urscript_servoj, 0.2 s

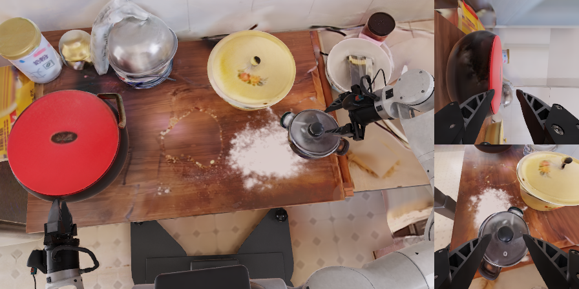R joints -19 -14 15 -73 32 2 79, 418 -370 145, 10 56 -82, 98 -17 0, 60. L joints 159 -76 -116 -129 -119 5 -25, 263 355 156, 100 9 0, 0 0 100, 41. Camera 113 -24 1032, 29 -3 -96, -10 -99 0
servoj([-0.3397, -0.2521, 0.2553, -1.2802, 0.5506, 0.0273, 1.3820]) # right
rq_move(69) # right
servoj([2.7805, -1.3312, -2.0213, -2.2546, -2.0788, 0.0903, -0.4349]) # left
rq_move(127) # left

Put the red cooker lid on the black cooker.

halt
